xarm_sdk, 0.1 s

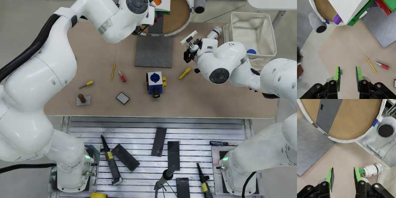R 489 -163 190, 83 17 -53, 45 -77 45, 40. L 488 144 338, 51 22 -83, -55 -65 -52, 32. Camera -245 18 1165, 42 2 -91, 2 -100 -1
right.set_servo_cartesian([488.9, -162.6, 189.6, 139.6, -45.7, 61.8])
right.set_gripper_position(390)
left.set_servo_cartesian([488.2, 143.8, 337.9, -148.0, -12.3, -47.9])
left.set_gripper_position(317)

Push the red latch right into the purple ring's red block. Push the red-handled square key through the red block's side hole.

right.set_servo_cartesian([485.2, -185.2, 174.5, 142.9, -45.4, 58.4])
right.set_gripper_position(395)
left.set_servo_cartesian([481.5, 148.0, 334.5, -145.1, -13.0, -44.0])
left.set_gripper_position(310)
